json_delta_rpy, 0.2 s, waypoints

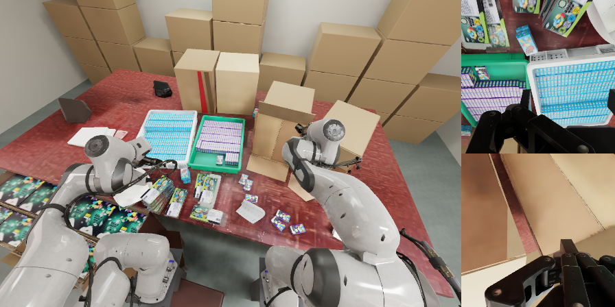R 561 -365 460, 70 -7 -71, 44 82 35, 0. L 353 360 394, 47 2 -88, 2 100 3, 88. Camera -114 -45 1078, 64 4 -77, 9 -100 2

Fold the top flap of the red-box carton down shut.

{"right": {"position": {"x": 51.6, "y": 75.8, "z": 77.2}, "rotation": {"roll": 2.0, "pitch": -2.8, "yaw": 4.9}}, "left": {"grip": 1.00}}
